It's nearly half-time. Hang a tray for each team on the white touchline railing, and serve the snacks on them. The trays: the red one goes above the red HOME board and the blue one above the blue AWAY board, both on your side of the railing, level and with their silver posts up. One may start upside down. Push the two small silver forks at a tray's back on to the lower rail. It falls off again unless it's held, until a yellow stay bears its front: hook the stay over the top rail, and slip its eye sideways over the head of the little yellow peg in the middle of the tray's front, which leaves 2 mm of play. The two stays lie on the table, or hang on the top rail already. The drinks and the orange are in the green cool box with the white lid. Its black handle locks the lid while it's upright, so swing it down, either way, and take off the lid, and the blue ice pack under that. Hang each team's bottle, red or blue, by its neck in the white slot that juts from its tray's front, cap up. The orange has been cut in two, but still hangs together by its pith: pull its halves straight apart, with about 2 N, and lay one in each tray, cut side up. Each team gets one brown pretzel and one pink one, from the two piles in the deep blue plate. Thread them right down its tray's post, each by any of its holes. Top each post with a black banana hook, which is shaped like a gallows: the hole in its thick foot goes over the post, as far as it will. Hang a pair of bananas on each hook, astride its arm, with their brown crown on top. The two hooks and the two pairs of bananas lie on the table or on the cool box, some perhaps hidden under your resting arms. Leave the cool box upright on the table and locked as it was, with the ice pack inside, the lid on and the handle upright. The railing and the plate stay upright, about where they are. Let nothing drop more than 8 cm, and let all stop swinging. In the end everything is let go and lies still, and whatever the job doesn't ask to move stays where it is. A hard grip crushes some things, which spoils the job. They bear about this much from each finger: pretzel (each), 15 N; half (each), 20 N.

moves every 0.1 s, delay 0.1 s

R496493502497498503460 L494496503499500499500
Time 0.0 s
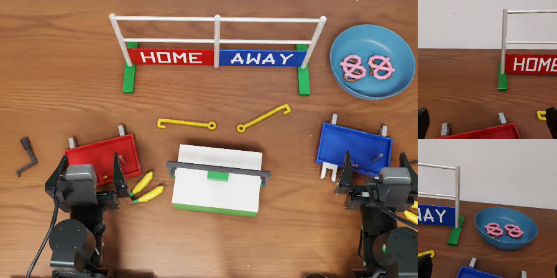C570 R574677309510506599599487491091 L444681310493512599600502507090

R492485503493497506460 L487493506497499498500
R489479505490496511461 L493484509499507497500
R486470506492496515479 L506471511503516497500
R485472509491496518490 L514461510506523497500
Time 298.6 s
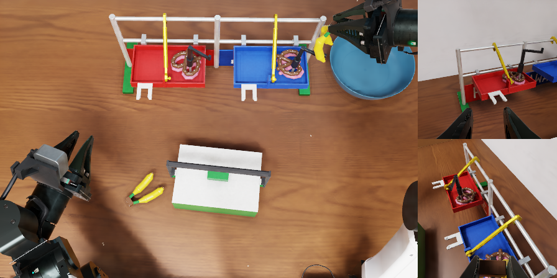C570 R553648357420547539544500590020 L446664314536503593593500464024

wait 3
R502501502
R504502504499500500490
R504504504
R504502505
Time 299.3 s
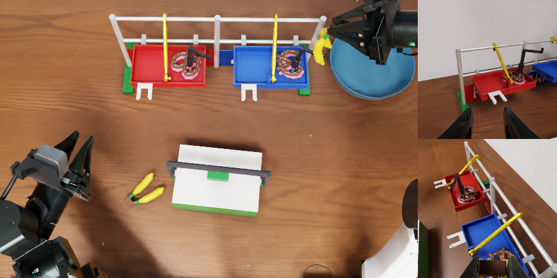C570 R553650357420547537544504590020 L446664314536503593593500464024

R501499503504499499490
R499499502504499499490
R499509502504499499490
R499519500
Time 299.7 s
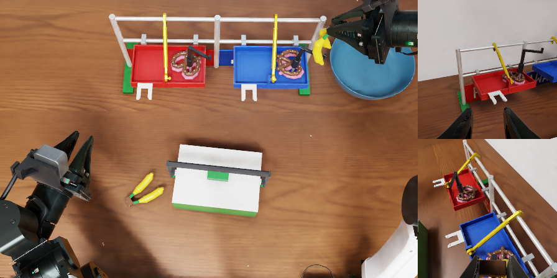C570 R553652358420547537544503590020 L446664314536503593593500464024

R498525497
R497521496
R497508495503499499490
R497503495504500499490
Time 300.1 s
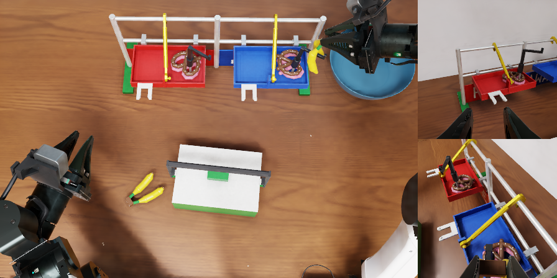C570 R553663359420548536543506590020 L446664314536503593593500464024

R498502496505500499490
R498504495504500499490
R498498495503500499490
R498495495504500499490
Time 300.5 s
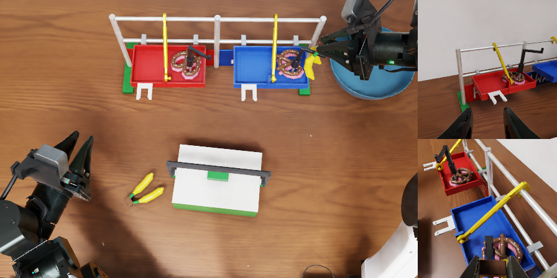C570 R553668358420548536543505590020 L446664314536503593593500464024

R498495496504500499490
R498496496504500499490
R498496496504500499490
R498497496504500499490
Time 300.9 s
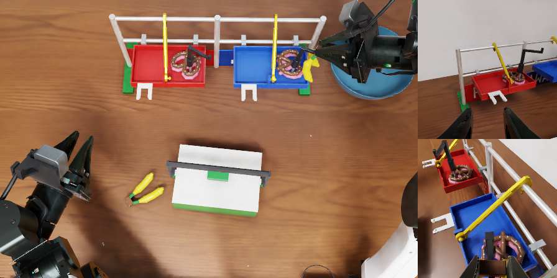C570 R552670358419547536543505590020 L446664314536503593593500464024

R498499496
R499500496
R499499496
R500499496
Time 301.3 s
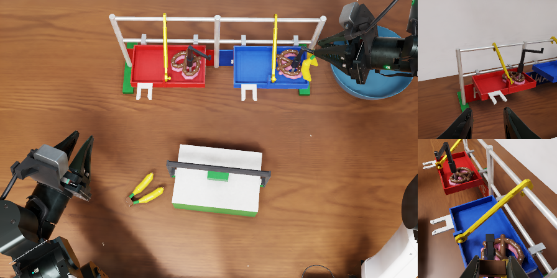C570 R552670358419545537542503591020 L446664314536503593593500464024

R500500497501501497490
R500499497501501497490
R500500497501501497490
R500500498
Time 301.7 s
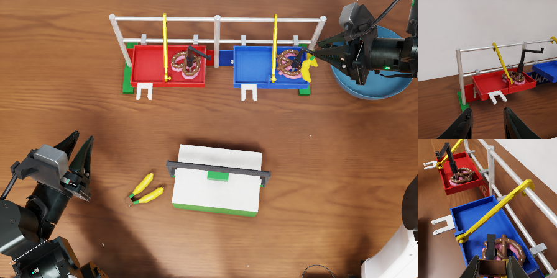C570 R552670358419545537542503591020 L446664314536503593593500464024

hold
hold
hold
hold
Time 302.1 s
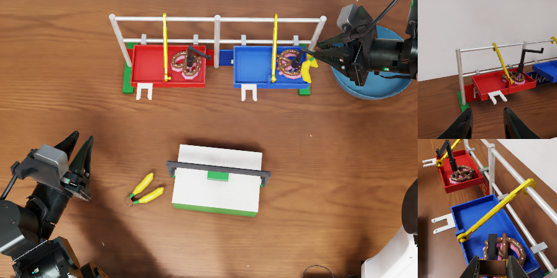C570 R551670357420547537543502590020 L446664314536503593593500464024

hold
hold
R501499500500500500526 L490489503501495500500
R501499500500500500526 L481477506501491501500
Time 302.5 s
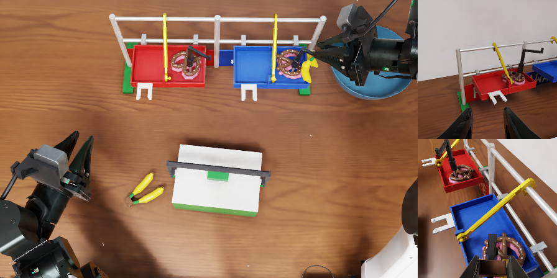C570 R552671357420547537543501590024 L446664314536503593593500464024

R501499500500500501516 L474468508502488501500
R510492500501501501500 L467465509502486501500
R520487499502502501500 L463469508500484499500
R526481501504502500500 L463472507499483498500
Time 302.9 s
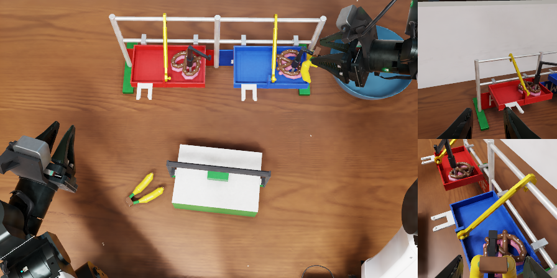C570 R552671357421549537544504590044 L439655316526502596596501474024

R509466497507497498500 L457468505500480498500
R486456490508491497500 L450464504500477499500
R470463486506488496500 L450467502500477498500
R462470486505487495500 L456472499500479499500
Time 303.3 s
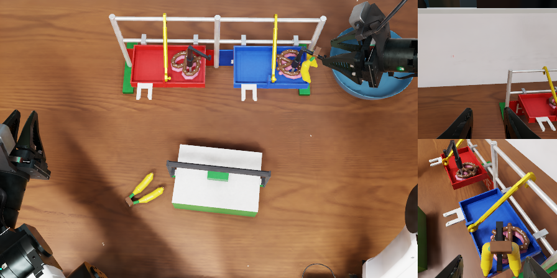C570 R554665353421551534543507590044 L425645318507504600600499493024

R461476485503488494500 L460476497500481498500
R472482491503491495500 L469481497500486499500
R472487492502491495500 L469482495500486499500
R469492491501491494500 L467482493500485499500
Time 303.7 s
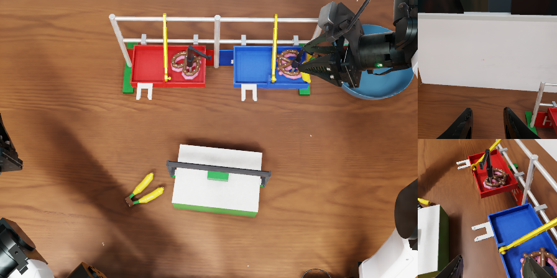C570 R541661347420555522531509595044 L414639318489505599599498511024

R463497490500490493500 L463479492501483499500
R472499494500492495500 L472483494501487500500
R473501496499493494500 L471484491501486499500
R470505495498493493500 L468484488500485499500
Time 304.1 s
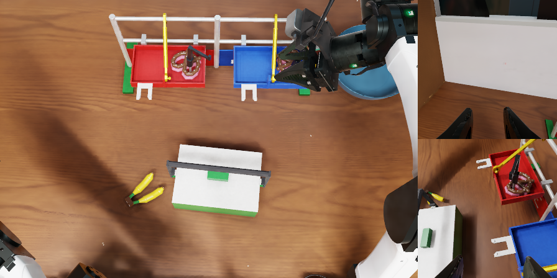C570 R530660342422561512521508597044 L405634316476505597597498524024

R463510493497491492500 L463480486501483500500
R473510497497494494500 L473484490501487500500
R475511497497494494500 L473486488500487500500
R472511494498494493500 L470485484500485500500
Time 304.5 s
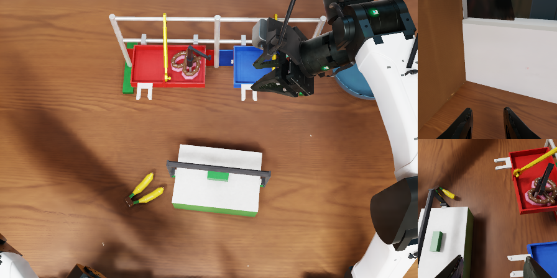C570 R520662338426567503512509599044 L395631312462505593593497538024

R464513491498492492500 L464482481501483501500
R473510495498494494500 L474486485501487501500
R475511495498494494500 L474490484500487500500
R473513492499493493500 L472491480500486500500
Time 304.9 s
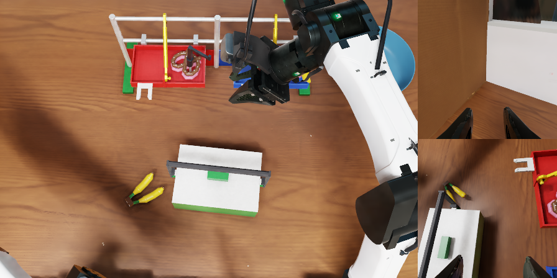C570 R510664333431572495504510599044 L386628308450506586586497550024

R466514488499492492500 L466490476500483501500
R473511492499494494500 L476492482500487501500
R476512492500495494500 L478501481500488501500
R475513490500494493500 L476509476499487502500
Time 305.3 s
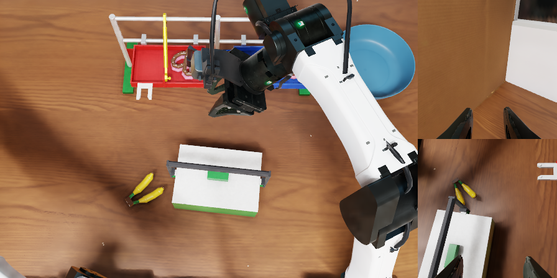C570 R501668327437577489495511599044 L377627302439507579579497562024

R469514485500492492500 L472518472498485501500
R473512489500493494500 L479524479498488499500
R475514489501494494500 L482531479498489498500
R474514487501494493500 L484536476498489498500
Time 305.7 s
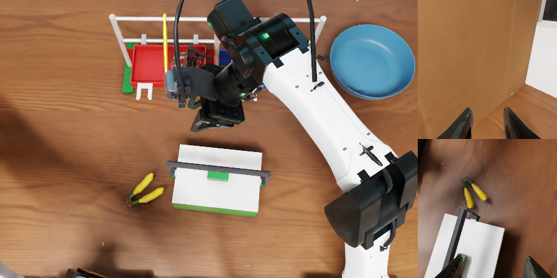C570 R492671321444581484487511599044 L370630295429505570570499571024

R470515482501492492500 L483542471498488498500
R475513488501494494500 L489532478498491499500
R477515487502494494500 L493531479498492498500
R475515485503493493500 L496533478499493499500
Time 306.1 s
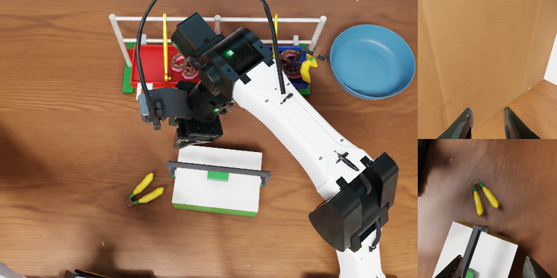C570 R484674314452585480479510597044 L365640288422507562563498578024

R470517480503491492500 L496540474499492498500
R476515486502493494500 L498532482499494498500
R479517487503493494500 L501515492500498500500
R477518485505492493500 L502500498501500503500
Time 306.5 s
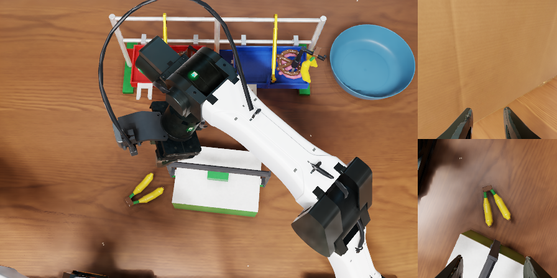C570 R477678307460589479470509595044 L363649281418508556556498583024

R473521480506491492500 L502496499501500504500
R471527477507488491500 L503500500
R473532481508488490500 L503504500
R479529489508490491500 L503505500
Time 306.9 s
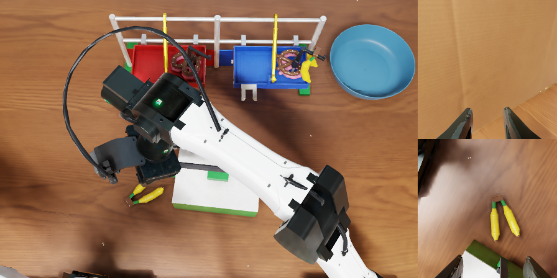C570 R469683298469593480459506591044 L363646281417504556556500583024

R481533496509489492500 L503505500
R482533501510487493500 L503505500
R483534503510486493500 L503505500
R486532503508488495500 L502505500
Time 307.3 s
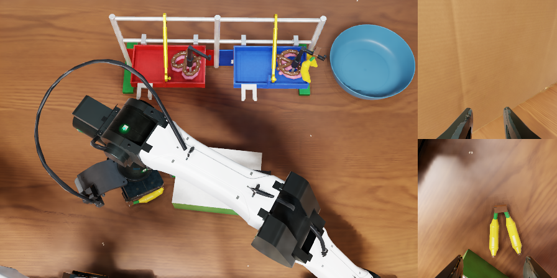C570 R462693295480597486449502586044 L363647281417504556556500583024

R490528502506491496500 L501503500
R492522503504493498500
R494522502503494498500
R495524501502495497500
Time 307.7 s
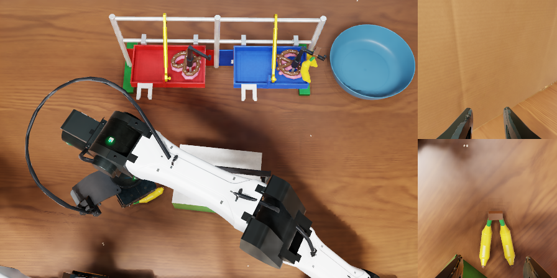C570 R460697295483598490444499583044 L363648281417504556556500583024

R497525499501495496500
R497525498500495496500
R497525499500495496500
R497525499500496496500
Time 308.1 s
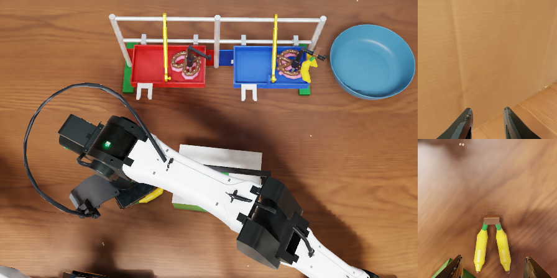C570 R459700295484598492441497581044 L363648281417504556556500583024

R498522499500496497500
R498518499500497498500
R499516499499497497500
R500514499499497498500
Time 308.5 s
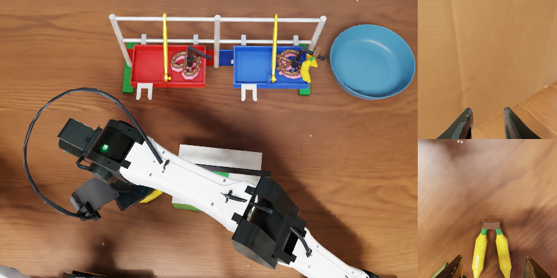C570 R459703295485599492440498580044 L363648281417504556556500583024

R498513500499497498500
R499512499499497498500
R498510500
R498504500
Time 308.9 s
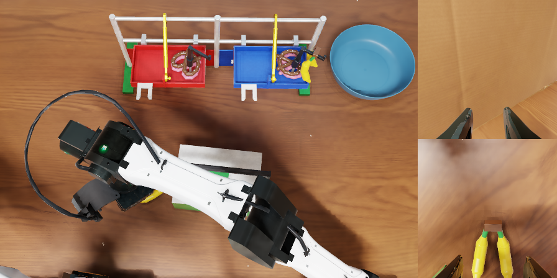C570 R459706295487599491439499579044 L363648281417504556556500583024

R497499500
R497497500
R498497500
R499497501
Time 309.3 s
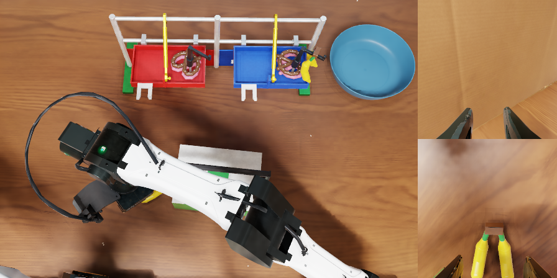C570 R459706295488599491438500578044 L363648281417504556556500583024

hold
hold
hold
hold
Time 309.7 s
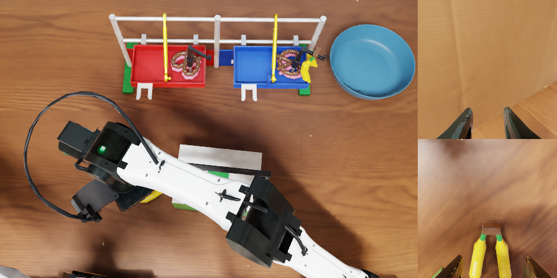C570 R458706295487599491438499578044 L363648281417504556556500583024

R499511499
R498520498
R501524496
R504524493498500497500
R503521494
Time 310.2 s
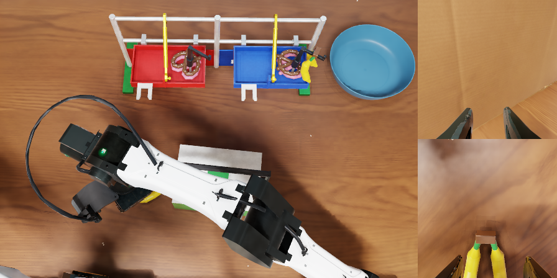C570 R457710295485599492438497578044 L363648281417504556556500583024

R503519494
R504519494498500497500
R504519494498501497500
R505520494498501497500
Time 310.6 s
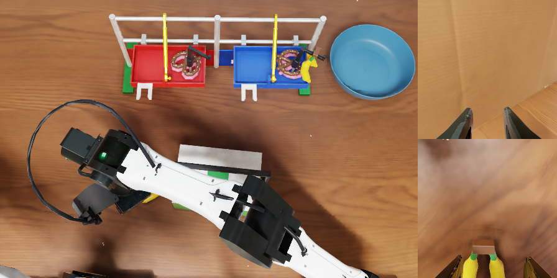C570 R456713295484598492438496578044 L363648281417504556556500583024

R505520494498501497500
R505519494498501496500
R505518494498501497500
R505516494498501497500
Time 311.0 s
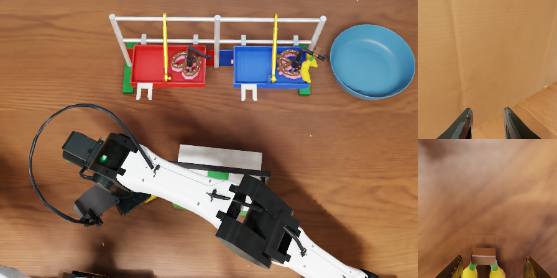C570 R455716295484598492437496578044 L363648281417504556556500583024

R506513494498501497500
R505510495498501497500
R505510495498501497500
R505510495499501497500
R505509495499501497500
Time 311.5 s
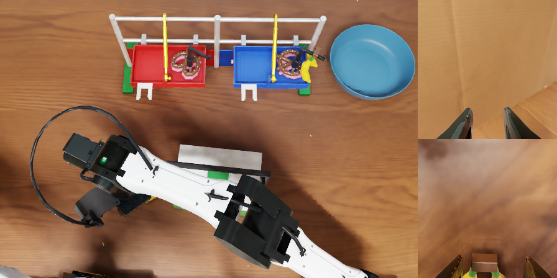C570 R455717294485599492437497578044 L363648281417504556556500583024

R505508496
R503505499
R502503500
hold
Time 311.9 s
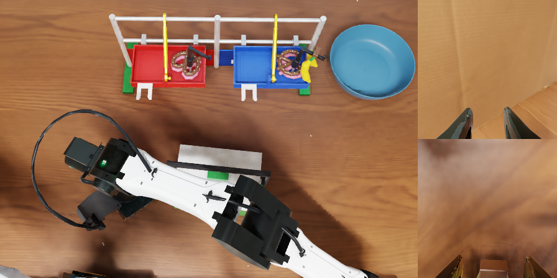C570 R456719293487599491437499578044 L363648281417504556556500583024

hold
hold
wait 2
R500499501500500500492
R500499501500500500492
